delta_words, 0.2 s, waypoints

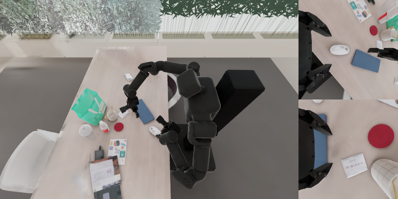R -148 1220 672, 0 100 0, -52 0 86, 108. L 93 1134 451, -34 90 26, 61 0 79, 108. Camera 1220, 0 82 57, 100 0 0

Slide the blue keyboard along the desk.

R right 1 down 8 near 1 tipaway 0 L right 0 tipaway 0
